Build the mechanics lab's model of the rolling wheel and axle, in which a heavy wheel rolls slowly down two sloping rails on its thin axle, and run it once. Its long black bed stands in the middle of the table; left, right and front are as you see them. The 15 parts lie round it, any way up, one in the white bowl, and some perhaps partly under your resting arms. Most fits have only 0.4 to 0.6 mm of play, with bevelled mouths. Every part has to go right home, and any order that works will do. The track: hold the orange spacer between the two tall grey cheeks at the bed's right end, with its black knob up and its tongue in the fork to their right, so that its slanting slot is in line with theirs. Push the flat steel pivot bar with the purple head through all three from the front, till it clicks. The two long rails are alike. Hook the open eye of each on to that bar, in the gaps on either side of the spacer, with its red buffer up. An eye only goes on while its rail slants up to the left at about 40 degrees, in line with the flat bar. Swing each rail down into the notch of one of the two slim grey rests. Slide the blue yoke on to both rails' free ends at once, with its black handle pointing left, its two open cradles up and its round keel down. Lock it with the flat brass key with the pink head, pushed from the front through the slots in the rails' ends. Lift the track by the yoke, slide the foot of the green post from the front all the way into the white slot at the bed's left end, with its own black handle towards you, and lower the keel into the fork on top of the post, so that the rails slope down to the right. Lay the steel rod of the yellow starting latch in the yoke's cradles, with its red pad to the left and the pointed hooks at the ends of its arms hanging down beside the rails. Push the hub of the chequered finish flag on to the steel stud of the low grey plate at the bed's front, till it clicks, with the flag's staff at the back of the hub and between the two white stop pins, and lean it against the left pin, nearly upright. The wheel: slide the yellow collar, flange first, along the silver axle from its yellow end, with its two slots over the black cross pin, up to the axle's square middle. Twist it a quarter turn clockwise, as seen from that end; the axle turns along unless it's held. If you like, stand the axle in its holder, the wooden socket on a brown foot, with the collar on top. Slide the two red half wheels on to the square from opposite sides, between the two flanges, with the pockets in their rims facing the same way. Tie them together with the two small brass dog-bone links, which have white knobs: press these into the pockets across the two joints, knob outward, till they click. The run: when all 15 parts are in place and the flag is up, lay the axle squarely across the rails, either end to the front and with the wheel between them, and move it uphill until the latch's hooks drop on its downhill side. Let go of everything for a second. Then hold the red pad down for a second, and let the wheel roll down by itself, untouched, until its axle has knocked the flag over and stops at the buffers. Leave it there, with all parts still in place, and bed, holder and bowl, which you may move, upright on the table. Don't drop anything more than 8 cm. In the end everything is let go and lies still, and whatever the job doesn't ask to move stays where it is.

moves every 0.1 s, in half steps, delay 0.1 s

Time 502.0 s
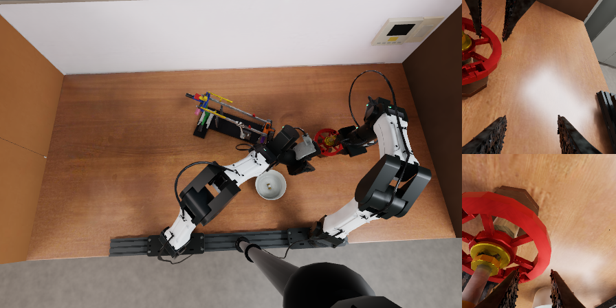C572 R599710323479598500530506405024 L574708307587548489508465407040

R588458529499518475500
R630466529491528466500
R656480527483534462500
R677486514478540457510
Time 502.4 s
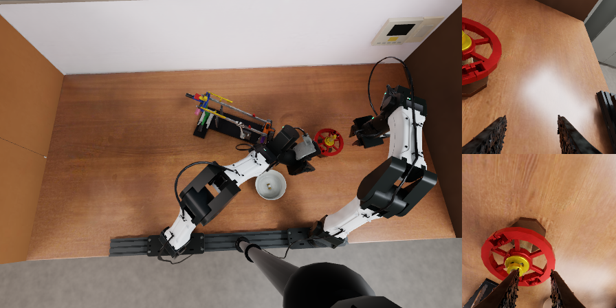C572 R616701329494600503522504402024 L574708307587548489508465407040

R685482502476544453510
R688480485475546451506
R689482472475546448500
R632522512488530469500
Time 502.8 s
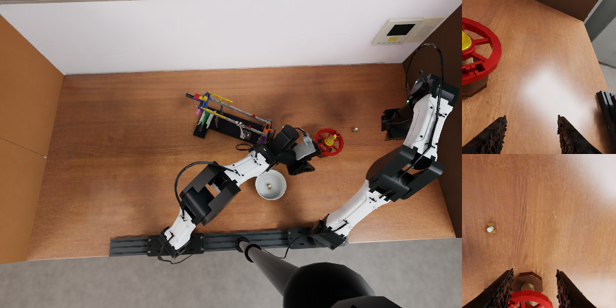C572 R645696330516598493500492400034 L574708307587548489508465407040

R572560560501514487500
R495590598510494512500
R444602620518480528500
R397588614515462536500
